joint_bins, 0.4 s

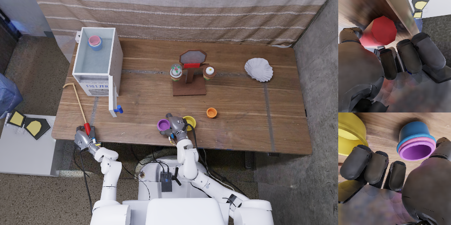R joints -56 -18 -56 -124 -78 -55 34, 441 60 60, 15 39 -91, -93 36 0, 82, tips -61 -118 234, -63 -214 234, -22 -142 136, 2 -144 130, 17 -149 127. L joints 79 13 -6 -110 19 44 41, 438 506 11, 64 5 -77, -9 100 0, 28, tips -72 151 214, -71 189 216, -40 149 120, -16 154 117, 1 158 112. Camera 50 49 1221, 38 0 -93, 2 -100 1

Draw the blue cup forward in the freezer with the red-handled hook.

122 115 140 103 130 122 132 228 128 128 128 128 128 128 128 128 128 128 128 128 128 128 128 149 131 127 97 133 140 125 39 128 128 128 128 128 128 128 128 128 128 128 128 128 128 128
